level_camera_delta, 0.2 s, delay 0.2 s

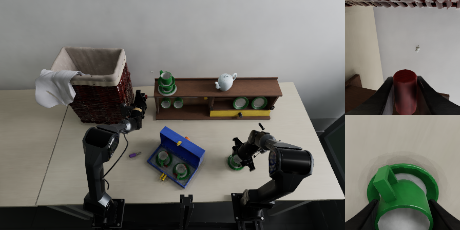R 287 959 370, -16 98 -6, 32 0 -95, 51. L -181 847 678, 5 31 95, 1 -95 31, 23. Camera 998, -2 83 55, 100 3 0

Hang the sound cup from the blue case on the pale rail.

R478453534527484499489 L488500500500496500490
